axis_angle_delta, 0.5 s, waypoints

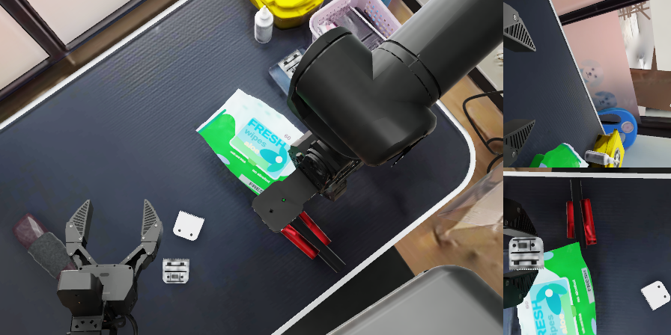R 262 -123 131, -1 0 -100, 99 15 -1, 43. L 392 160 110, 78 -46 -43, -53 -85 -5, 84. Camera 196 35 960, 15 -10 -98, -54 -84 0

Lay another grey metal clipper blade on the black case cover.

right position: 5.1 -6.5 -1.8; rotation: 0.02 -0.25 -0.97 2.4; gripper: 3.5
left position: -4.3 -3.7 -3.5; rotation: 0.16 0.40 -0.90 12.0; gripper: 7.3
